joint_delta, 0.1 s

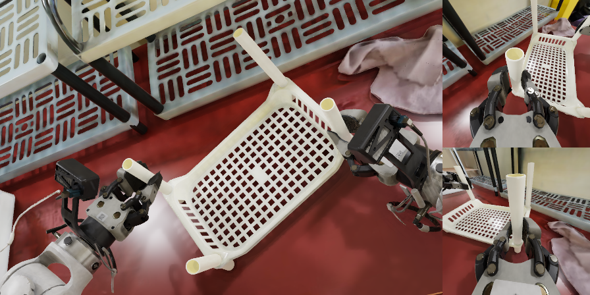R joints -97 -52 72 -87 -72 -25 -29, 395 -183 103, 73 68 -2, 68 -73 0, 21. L joints 99 -71 -80 -103 79 -29 -8, 407 125 122, 71 -64 -31, -67 -74 0, 20. Camera 78 -239 748, 45 31 -84, -14 -90 -41

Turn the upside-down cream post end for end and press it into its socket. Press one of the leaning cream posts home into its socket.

R498502502496502501501479 L500500499497497499502480
